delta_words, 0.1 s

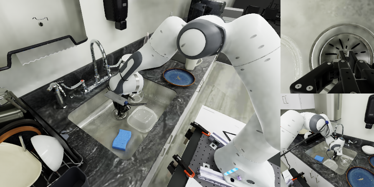R -100 701 587, -15 96 -23, -83 0 55, 12. Camera 543, 3 66 75, 100 -5 0

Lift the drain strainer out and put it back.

R down 1 away 2 tipaway 0 close 10
